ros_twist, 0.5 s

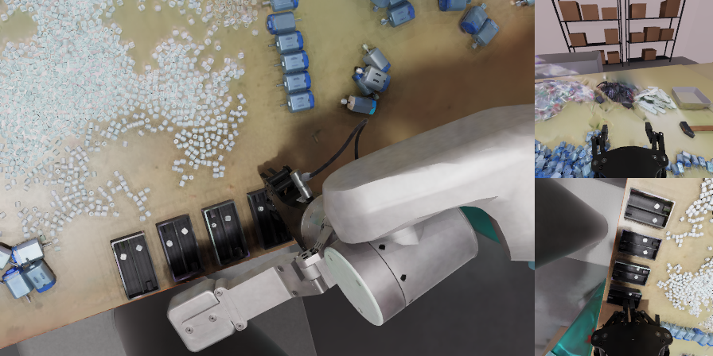R 199 -96 27, -1 -1 -100, 97 25 -1, 3. L 570 232 254, 96 -13 -26, -14 -99 -1, 70. Camera 346 94 694, -16 -26 -95, -27 -91 30

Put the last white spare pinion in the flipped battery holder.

right_twist: {linear: {x: 0.000, y: 0.000, z: 0.001}, angular: {x: 0.00, y: 0.00, z: 0.00}}
right_gripper: {position: 0.000}
left_twist: {linear: {x: 0.000, y: 0.000, z: 0.000}, angular: {x: 0.00, y: 0.00, z: 0.00}}
left_gripper: {position: 0.070}
